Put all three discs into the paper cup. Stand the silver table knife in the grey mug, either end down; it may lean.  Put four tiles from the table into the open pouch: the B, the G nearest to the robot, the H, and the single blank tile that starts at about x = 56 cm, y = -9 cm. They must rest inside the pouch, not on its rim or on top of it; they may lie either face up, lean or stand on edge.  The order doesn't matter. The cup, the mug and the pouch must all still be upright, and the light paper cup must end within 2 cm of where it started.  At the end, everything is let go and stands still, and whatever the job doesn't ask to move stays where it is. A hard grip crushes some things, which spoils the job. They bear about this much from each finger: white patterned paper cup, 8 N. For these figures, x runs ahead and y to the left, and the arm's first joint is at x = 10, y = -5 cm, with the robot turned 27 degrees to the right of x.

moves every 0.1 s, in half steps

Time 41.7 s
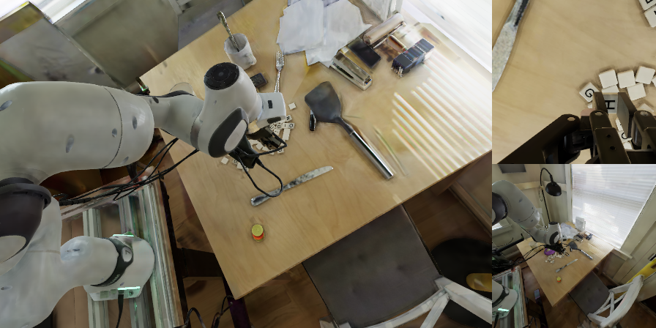C564 R454702341502600501421501561017e402554276

R396488635497504505490
R404486635499504504490
R411486638
R420488633
R423494630
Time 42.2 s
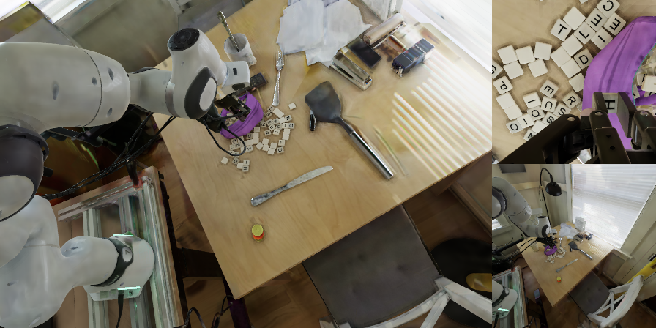C564 R435698365502600501421501562017e397554286

R441514610499502504490
R456534589498502507490
R476548562498502507490
R494554541497502505490
R506550525
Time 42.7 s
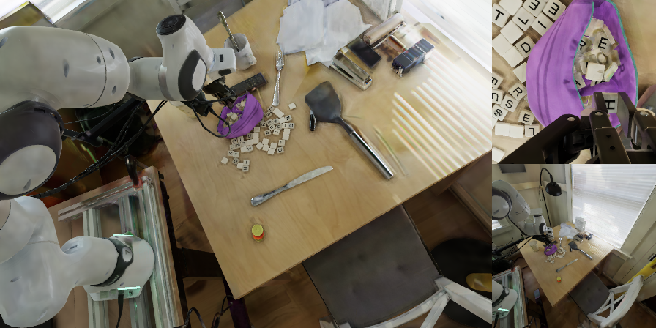C564 R426701376501600500422501562017e397557293

R509544520
R509534520
R508528523
R506522523
R503518522
